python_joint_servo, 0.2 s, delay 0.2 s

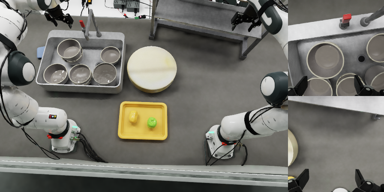R joints 0 -1 -1 -94 0 86 4, 519 -522 438, -11 1 -99, -6 -100 0, 89. L joints 0 3 -1 -104 1 108 6, 583 521 343, 1 1 -100, -13 -99 -1, 89. Camera -190 7 1220, 35 0 -94, 4 -100 1
right.servo_j([0.002, -0.021, -0.013, -1.636, -0.003, 1.505, 0.074])
right.gripper.move(0.089)
left.servo_j([0.000, 0.054, -0.009, -1.816, 0.022, 1.883, 0.106])
left.gripper.move(0.089)

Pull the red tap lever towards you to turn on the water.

left.servo_j([-0.046, 0.169, 0.068, -1.698, -0.042, 1.851, 0.102])
